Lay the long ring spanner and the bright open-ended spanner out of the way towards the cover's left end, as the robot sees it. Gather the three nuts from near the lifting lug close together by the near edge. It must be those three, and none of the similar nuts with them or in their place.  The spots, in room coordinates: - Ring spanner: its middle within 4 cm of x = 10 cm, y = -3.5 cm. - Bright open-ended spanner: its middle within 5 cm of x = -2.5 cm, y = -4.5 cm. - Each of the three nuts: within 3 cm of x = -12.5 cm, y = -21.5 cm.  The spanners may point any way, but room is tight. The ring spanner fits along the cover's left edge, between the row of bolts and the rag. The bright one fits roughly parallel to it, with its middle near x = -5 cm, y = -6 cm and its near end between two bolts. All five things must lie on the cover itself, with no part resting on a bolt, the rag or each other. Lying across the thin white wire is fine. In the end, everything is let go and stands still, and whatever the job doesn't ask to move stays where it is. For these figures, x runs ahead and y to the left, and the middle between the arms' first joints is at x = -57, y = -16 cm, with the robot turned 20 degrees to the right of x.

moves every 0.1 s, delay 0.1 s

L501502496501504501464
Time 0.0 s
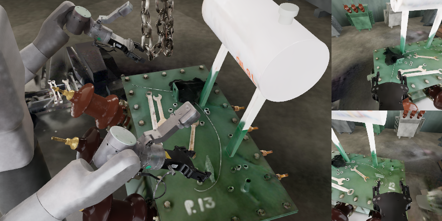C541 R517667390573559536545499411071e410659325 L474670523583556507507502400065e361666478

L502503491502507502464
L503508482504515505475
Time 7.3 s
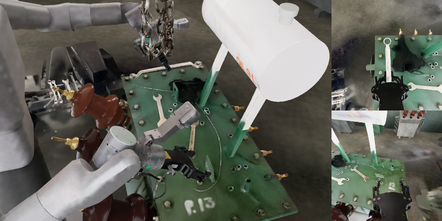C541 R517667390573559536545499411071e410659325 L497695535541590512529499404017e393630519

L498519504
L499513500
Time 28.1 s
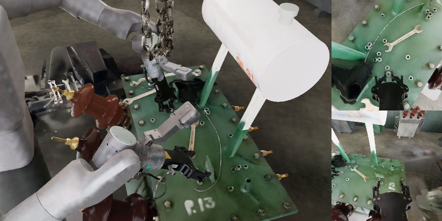C541 R517667390573559536545499411071e410659325 L498701485534591475441500419017e407608520

L498479503
L499486502
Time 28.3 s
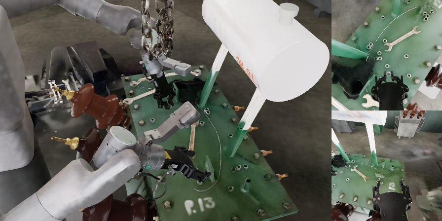C541 R517667390573559536545499411071e410659325 L498699485534591475441500419017e406607521

L500494500e496502502
Le498504501
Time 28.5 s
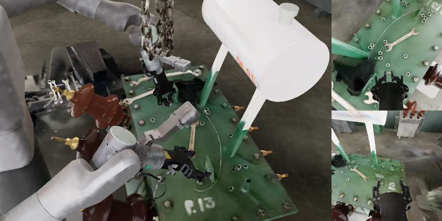C541 R517667390573559536545499411071e410659325 L498697486534591476441501419017e406607521

hold
hold
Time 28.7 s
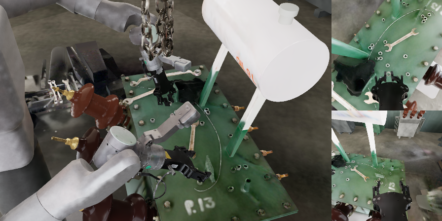C541 R517667390573559536545499411071e410659325 L498697485534591475441500419017e406607521

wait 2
L496499492
L492498484
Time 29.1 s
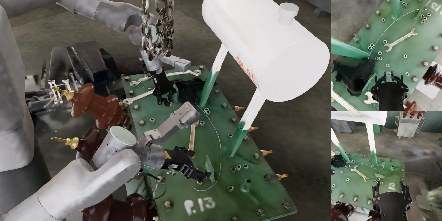C541 R517667390573559536545499411071e410659325 L498697485534591476441500419017e405607521

L486497472
L483497465
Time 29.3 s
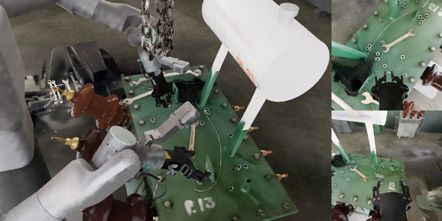C541 R517667390573559536545499411071e410659325 L495696480534591476441501419017e404608522

L482499463
L484500466
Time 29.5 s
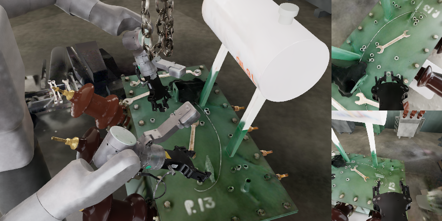C541 R517667390573559536545499411071e410659325 L492696472534591476441501419017e404609522

L488508475
L491515482
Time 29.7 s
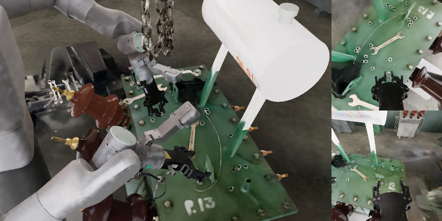C541 R517667390573559536545499411071e410659325 L489697468534591476441501419017e403611522

L495518490
L498517495
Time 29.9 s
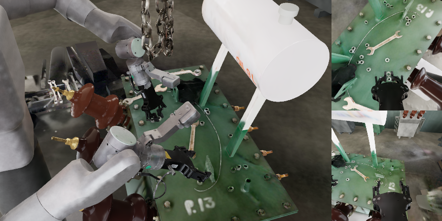C541 R517667390573559536545499411071e410659325 L488700465534591475441500419017e404613521

L500513499
L500509500
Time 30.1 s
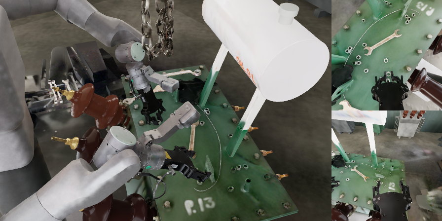C541 R517667390573559536545499411071e410659325 L488703465534591475441500419017e404614520

L501504500500500500514
L501502500500500500510
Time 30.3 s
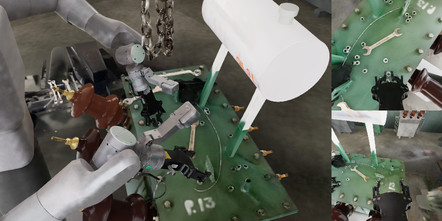C541 R517667390573559536545499411071e410659325 L488704465534591475441500419018e404614520

L501501500500500500509
L500501500
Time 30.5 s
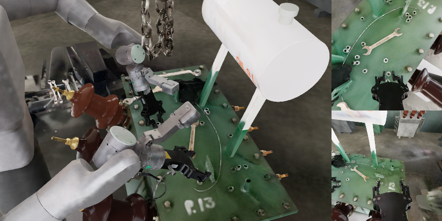C541 R517667390573559536545499411071e410659325 L488704465534591475441500419026e404614520

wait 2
L501493500
L501485500500499500500
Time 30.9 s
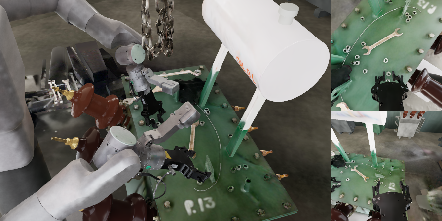C541 R517667390573559536545499411071e410659325 L488704465534591475441500419026e404614520

L504480499500487499500
L506479498500477499500
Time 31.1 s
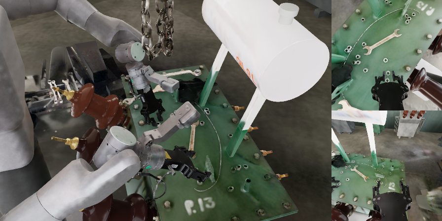C541 R517667390573559536545499411071e410659325 L489699466536591479448501415026e403615521

L507486490499472500500
L514490486499470500500
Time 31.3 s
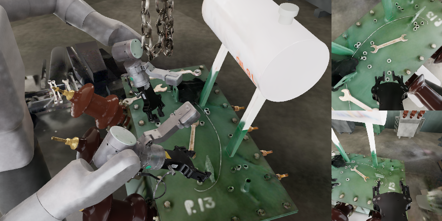C541 R517667390573559536545499411071e410659325 L491696465541591489472501404026e404620518

L515497482499471500500
L516501483499473500500
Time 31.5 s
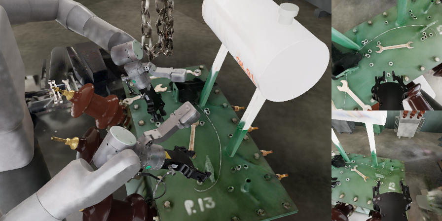C541 R517667390573559536545499411071e410659325 L494695463542591496488501401026e407623515

L511503488499481500500
L508502490499488500500
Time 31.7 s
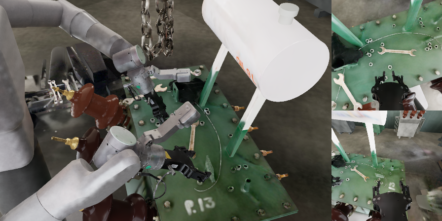C541 R517667390573559536545499411071e410659325 L496696460542591501503500400026e410626512

L504501496500494500500
L502500498
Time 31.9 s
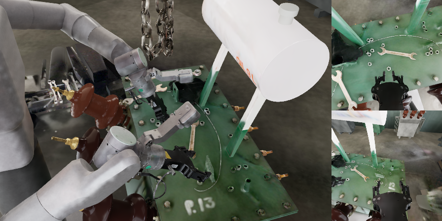C541 R517667390573559536545499411071e410659325 L497696459542591503508500400026e411627510

hold
hold
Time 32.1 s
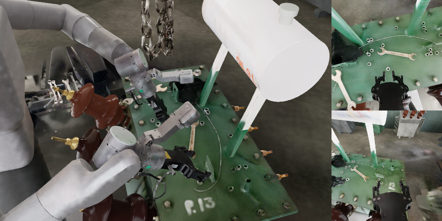C541 R517667390573559536545499411071e410659325 L497696459542591503508500400026e412627510

L505506501
L510512501
L508519500
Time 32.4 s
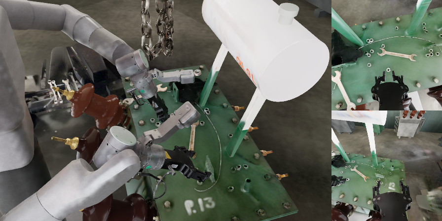C541 R517667390573559536545499411071e410659325 L500699460543590503508500400026e412628508

L504521500
L501517500
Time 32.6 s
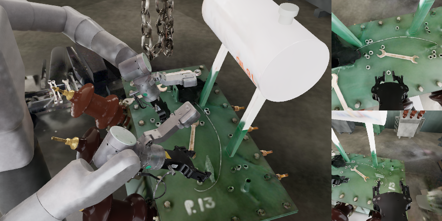C541 R517667390573559536545499411071e410659325 L500702460543590503508500400026e413628507

L500511500
L500505499500500500474
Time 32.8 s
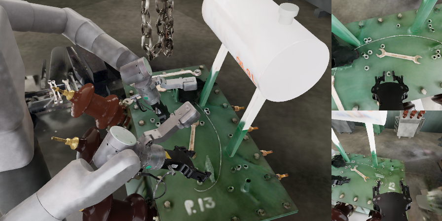C541 R517667390573559536545499411071e410659325 L500704460542591504508500400026e413629507

L500503499500500500474
L500501499500500500485
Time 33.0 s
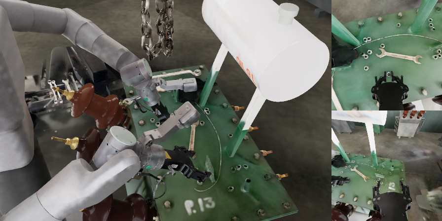C541 R517667390573559536545499411071e410659325 L500704460542591504508500400016e413629507

L500501500500500500485
L500501500500500500485
L498493499
L495486499
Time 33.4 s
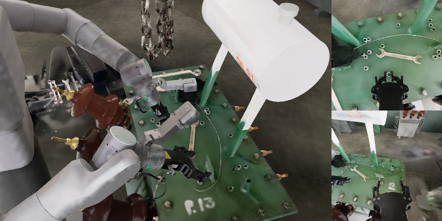C541 R517667390573559536545499411071e410659325 L500704460542591504509500400016e413629507

L496480499
L497479500
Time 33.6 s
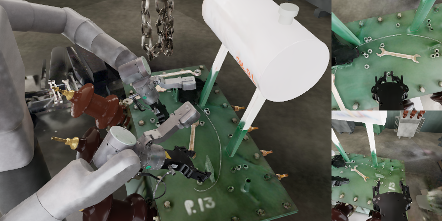C541 R517667390573559536545499411071e410659325 L498700459542591504509500400016e412628508

L499486500
L500494500
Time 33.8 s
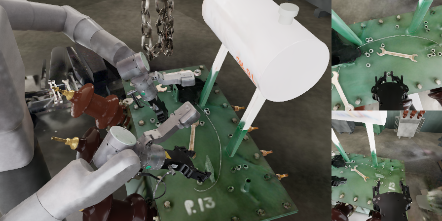C541 R517667390573559536545499411071e410659325 L498697459542591504509500400016e412627509

hold
hold
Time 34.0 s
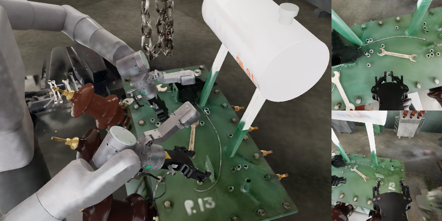C541 R517667390573559536545499411071e410659325 L498697459542591504509500400016e412627509

hold
L490498502
L481497504500501500490
L471498505500504500490
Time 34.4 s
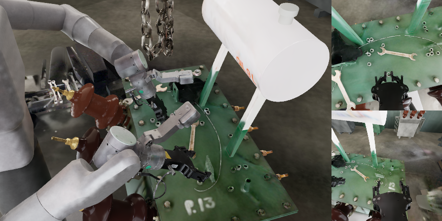C541 R517667390573559536545499411071e410659325 L495696460543590503508500400016e409627511

L465499505500507501490
L469507504500507501490
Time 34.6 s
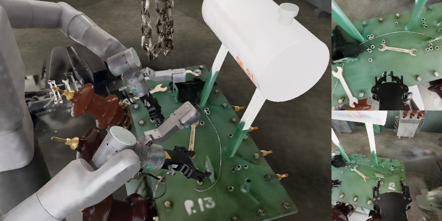C541 R517667390573559536545499411071e410659325 L488696461542591501503500400016e405626515

L477514504500506500490
L486518502500503501490
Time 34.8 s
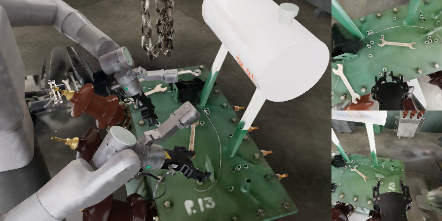C541 R517667390573559536545499411071e410659325 L484698462543590499499500400016e402626517

L492519501
L498514500
